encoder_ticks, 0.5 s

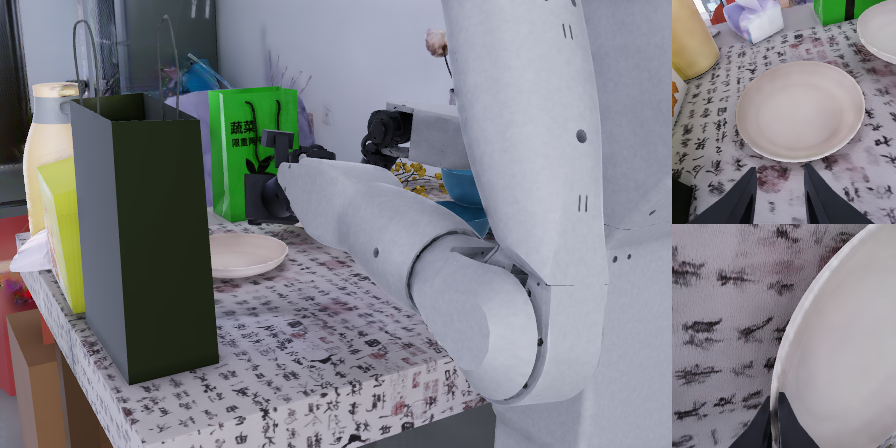R joints -20 -17 41 92 68 -29 68, 597 -23 59, 46 8 -88, 87 16 47, 4. L joints -29 10 1 -125 -2 32 3, 451 242 143, 90 -4 -44, -12 -98 -16, 29. Camera -577 720 461, 82 -49 -29, -51 -86 0
1824,1851,2517,3090,2822,1715,2821,4,1715,2162,2055,624,2028,2410,2080,29

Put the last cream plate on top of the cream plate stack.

1855,1833,2535,3156,2836,1699,2835,0,1729,2203,2041,628,2002,2445,2098,28
